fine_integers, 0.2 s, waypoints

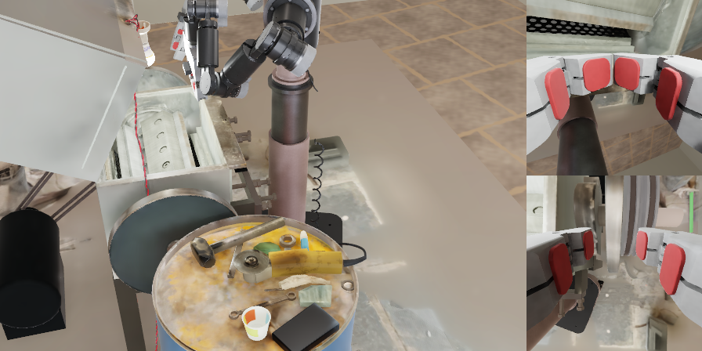R 472 -257 161, 39 14 -91, 34 -94 0, 62. L 327 57 164, 5 -34 -94, 36 -87 34, 0. Base. Head 24 60. Camera -96 2079 1378, 7 -79 -61, -100 -9 0
47248,-25663,16115,-29553,-5187,-6349,6217,32719,5706,16399,27396,5242,-151,0,0,0,0,4175,10472

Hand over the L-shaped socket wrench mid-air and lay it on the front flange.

47789,-25353,15844,-29564,-5172,-6273,6220,32715,5699,16395,27398,5241,-153,0,0,0,5,4164,10473
